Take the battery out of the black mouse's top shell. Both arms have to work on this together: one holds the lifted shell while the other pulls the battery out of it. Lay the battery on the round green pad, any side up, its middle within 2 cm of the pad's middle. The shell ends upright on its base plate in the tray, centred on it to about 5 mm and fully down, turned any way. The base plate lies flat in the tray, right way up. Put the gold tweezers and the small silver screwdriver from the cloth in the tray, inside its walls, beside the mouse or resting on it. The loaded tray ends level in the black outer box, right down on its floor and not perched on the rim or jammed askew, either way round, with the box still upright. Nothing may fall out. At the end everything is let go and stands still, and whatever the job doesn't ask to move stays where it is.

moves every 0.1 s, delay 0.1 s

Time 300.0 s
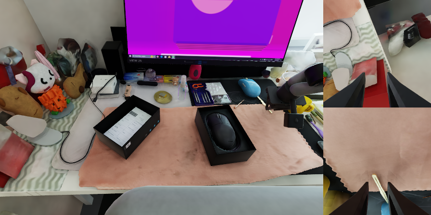C546 R602613352508595530401506511025e619529265 L424562279500600501467501406028e438512191

R500507503
R500506502
R500506501
R500507501
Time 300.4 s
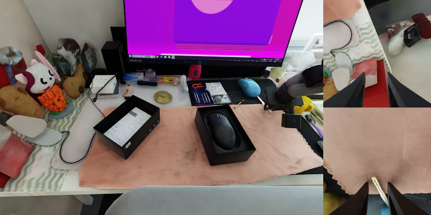C546 R602614354508595531401505510025e619531266 L424562279500600501467501406028e438512191

R501506499500500500475
R500505498500500500475
R502502496499501499489
R502502496499501499495
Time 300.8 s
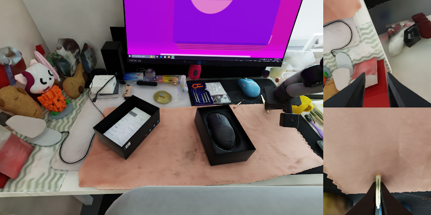C546 R600610355507595532401504512006e616527266 L421557283500600501465501406028e434508195

R502502495499500499495
R503503495499500499495
R501495496
R500487497
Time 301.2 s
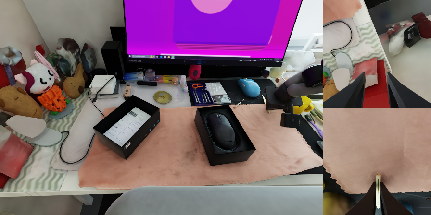C546 R601610355508594532401504513006e616526266 L421557283500600501465501406028e434508195

R500468498
R501451500
R503443503
R503442504
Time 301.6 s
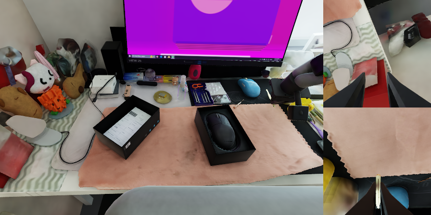C546 R600598354507595530401504512006e616522265 L421558283500600501465501406028e434508195

R502466502
R504489501
R503503498
R502505497
